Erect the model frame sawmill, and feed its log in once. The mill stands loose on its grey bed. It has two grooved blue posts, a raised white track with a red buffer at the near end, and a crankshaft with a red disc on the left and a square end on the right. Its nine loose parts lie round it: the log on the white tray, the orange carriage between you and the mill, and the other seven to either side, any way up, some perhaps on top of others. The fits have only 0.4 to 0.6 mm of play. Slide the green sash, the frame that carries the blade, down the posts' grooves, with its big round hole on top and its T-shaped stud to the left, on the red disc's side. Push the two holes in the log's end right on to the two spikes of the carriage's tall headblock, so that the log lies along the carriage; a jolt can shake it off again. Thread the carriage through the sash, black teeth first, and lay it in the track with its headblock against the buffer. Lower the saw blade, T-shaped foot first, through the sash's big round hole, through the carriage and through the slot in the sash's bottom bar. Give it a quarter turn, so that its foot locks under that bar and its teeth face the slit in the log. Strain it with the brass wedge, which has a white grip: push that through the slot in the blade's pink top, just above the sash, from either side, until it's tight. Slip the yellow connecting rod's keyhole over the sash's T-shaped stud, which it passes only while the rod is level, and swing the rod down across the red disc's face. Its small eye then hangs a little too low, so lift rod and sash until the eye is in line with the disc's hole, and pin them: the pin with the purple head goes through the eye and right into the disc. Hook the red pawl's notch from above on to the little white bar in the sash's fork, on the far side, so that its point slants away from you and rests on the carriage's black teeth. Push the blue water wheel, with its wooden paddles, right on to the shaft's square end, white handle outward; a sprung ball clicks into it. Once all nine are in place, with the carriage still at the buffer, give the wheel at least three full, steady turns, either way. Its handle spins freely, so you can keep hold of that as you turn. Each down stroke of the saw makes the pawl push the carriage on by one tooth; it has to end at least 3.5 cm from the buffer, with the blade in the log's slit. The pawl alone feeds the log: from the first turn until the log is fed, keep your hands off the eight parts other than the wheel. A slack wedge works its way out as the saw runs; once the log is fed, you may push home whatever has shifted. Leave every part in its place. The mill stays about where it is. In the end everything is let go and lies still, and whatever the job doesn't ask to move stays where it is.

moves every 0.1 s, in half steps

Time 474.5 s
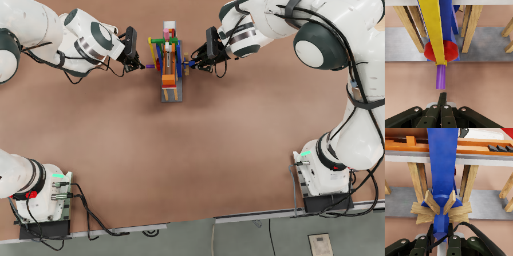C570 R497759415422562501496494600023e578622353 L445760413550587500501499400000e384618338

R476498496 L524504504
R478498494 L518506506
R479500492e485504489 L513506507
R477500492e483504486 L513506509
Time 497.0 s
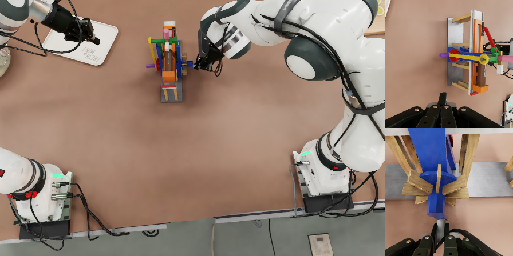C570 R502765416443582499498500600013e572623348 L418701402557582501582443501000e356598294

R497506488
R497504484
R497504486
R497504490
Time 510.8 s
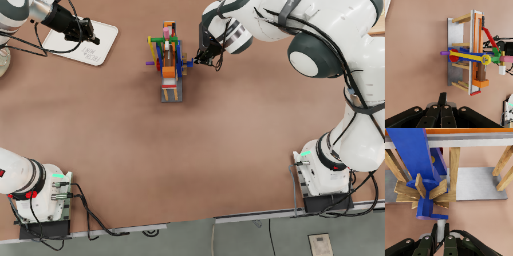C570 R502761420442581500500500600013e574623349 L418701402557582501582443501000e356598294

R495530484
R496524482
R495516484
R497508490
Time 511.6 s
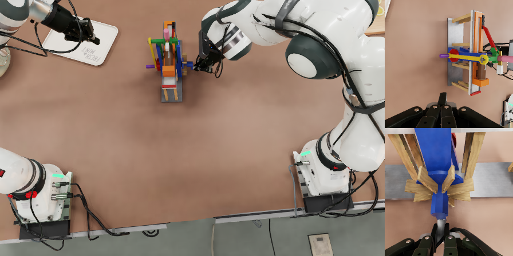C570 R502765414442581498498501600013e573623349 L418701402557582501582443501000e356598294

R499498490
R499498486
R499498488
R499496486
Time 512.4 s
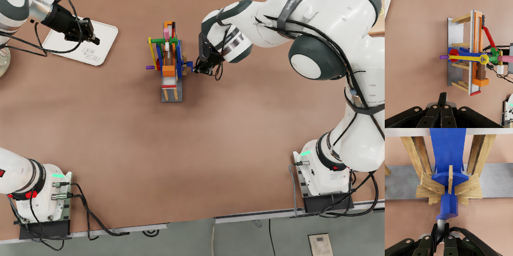C570 R502765411442581498498501600013e574622348 L418701402557582501582443501000e356598294

hold
hold
hold
hold
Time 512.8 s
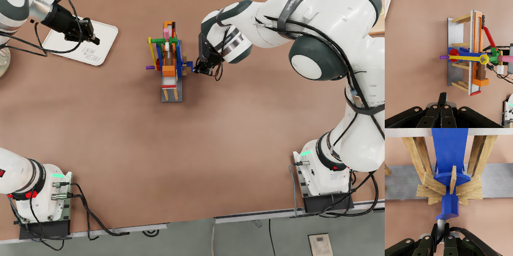C570 R502764411442582499498500600013e574622347 L418701402557582501582443501000e356598294

hold
hold
hold
hold
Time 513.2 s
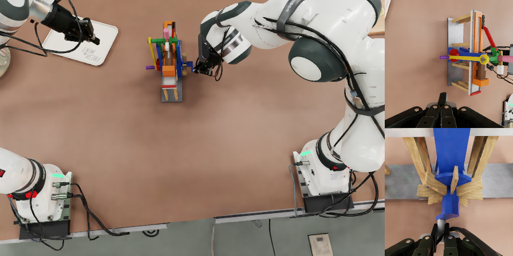C570 R502764411443582499498499600013e573622347 L418701402557582501582443501000e356598294

hold
hold
R498500500498500500532
R498500500498500500532
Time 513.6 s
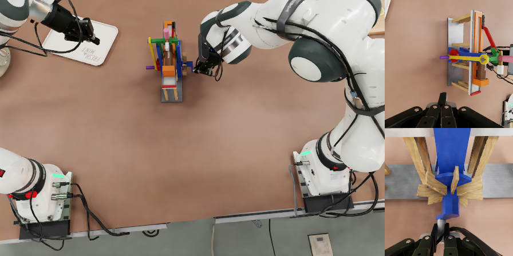C570 R502764411443582499498499600018e573622346 L418701402557582501582443501000e356598294

R498500500498500500532
R502500504498502500521
R507500509498502498508
R509500513
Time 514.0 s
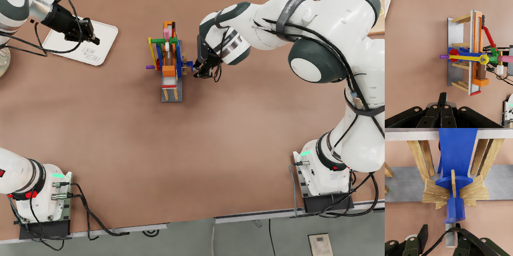C570 R501764410442582499498500600044e573622346 L418701402557582501582443501000e356598294

R509500511
R505500509
R503500506
hold
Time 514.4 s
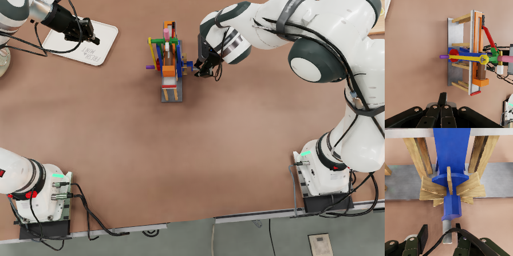C570 R502764411443582499498501600044e573622346 L418701402557582501582443501000e356598294

hold
hold
hold
R496500502
R506484501
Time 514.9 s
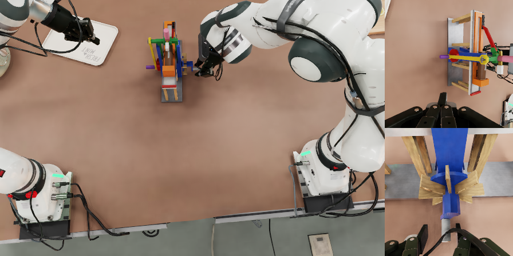C570 R502764411443582498498501600044e574621346 L418701402557582501582443501000e356598294

R518468500
R528442500
R541422496
R549398490
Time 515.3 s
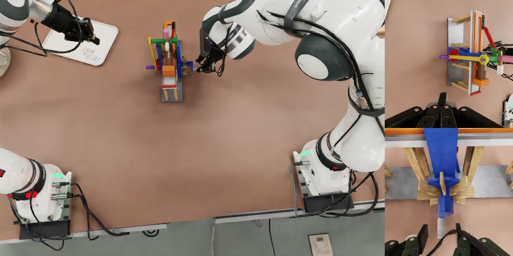C570 R504758413444583499498500600044e577618345 L418701402557582501582443501000e356598294

R552380485
R540406479
R528440476
R518476474
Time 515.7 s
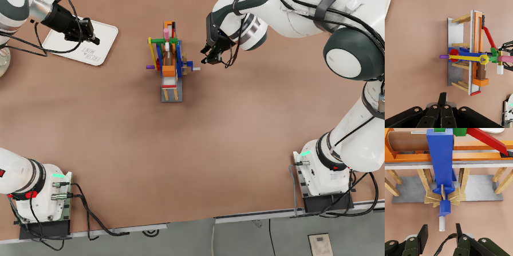C570 R509744414442582499499500600044e587611341 L418701402557582501582443501000e356598294

R514502477
R510512483
R507510487
R503506490
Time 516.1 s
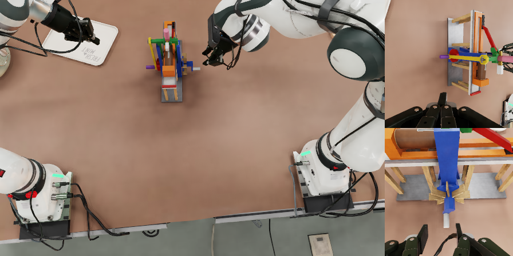C570 R510744412443582498498501600044e588610340 L418701402557582501582443501000e356598294

R501502494
hold
hold
R502498504
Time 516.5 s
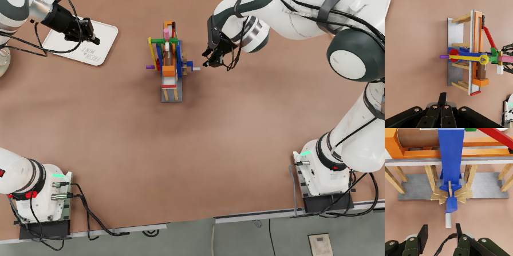C570 R510745411443582498498501600044e588610340 L418701402557582501582443501000e356598294

R502498504
hold
hold
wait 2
L500500500500500500540
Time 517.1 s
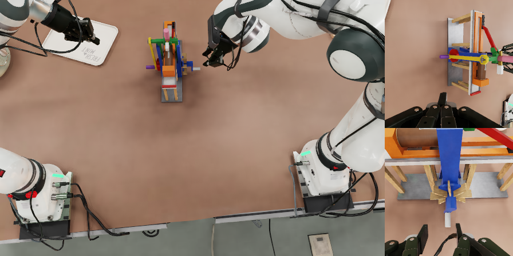C570 R510745411443582498498501600044e588610340 L418701402557582501582443501000e356598294

L500500500500500500540
L500500500500500500540
L500502500500500500540
L500500500500500500530
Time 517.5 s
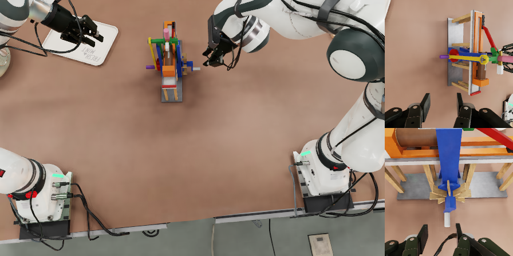C570 R510745411443582498498501600044e588610340 L418701402557582501582443501043e356598294

L500500500500500500517
hold
hold
hold
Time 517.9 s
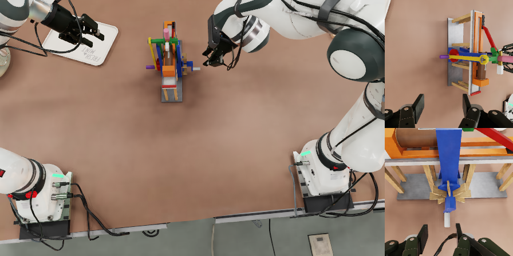C570 R510744411443582499498501600044e588610340 L418701402557582501582443501060e356598294

hold
hold
hold
hold
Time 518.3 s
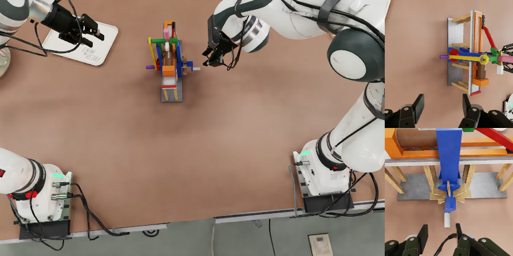C570 R510744411443582499498501600044e588610339 L418701402557582501582443501060e356598294

hold
hold
hold
hold
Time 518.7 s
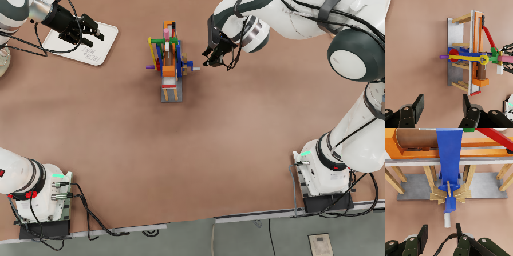C570 R510744411443582499498501600044e588610339 L418701402557582501582443501060e356598294

hold
hold
hold
hold
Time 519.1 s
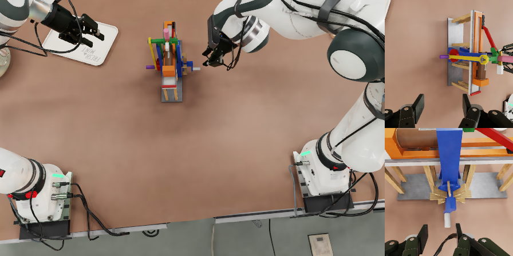C570 R510744411443582499498501600044e588610339 L418701402557582501582443501060e356598294

done
